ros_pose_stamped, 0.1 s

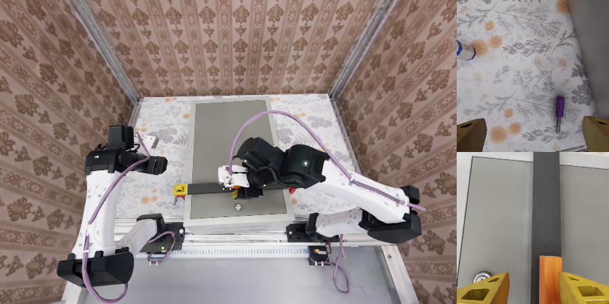R 96 1 279, 5 58 -81, 99 9 12, 36. L 215 301 209, 42 -10 -90, -20 -98 1, 69. Camera -108 3 845, 50 3 -87, 0 -100 -3
right_pose: {position: {x: 0.0964, y: 0.0006, z: 0.2794}, orientation: {x: -0.629, y: -0.715, z: -0.246, w: 0.183}}
right_gripper: {position: 0.0355}
left_pose: {position: {x: 0.2153, y: 0.3006, z: 0.2089}, orientation: {x: 0.970, y: -0.094, z: 0.221, w: 0.029}}
left_gripper: {position: 0.0692}

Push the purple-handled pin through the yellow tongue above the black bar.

right_pose: {position: {x: 0.0921, y: 0.0130, z: 0.2998}, orientation: {x: -0.602, y: -0.696, z: -0.343, w: 0.190}}
right_gripper: {position: 0.0360}
left_pose: {position: {x: 0.2083, y: 0.2908, z: 0.1762}, orientation: {x: 0.971, y: -0.097, z: 0.216, w: 0.017}}
left_gripper: {position: 0.0598}
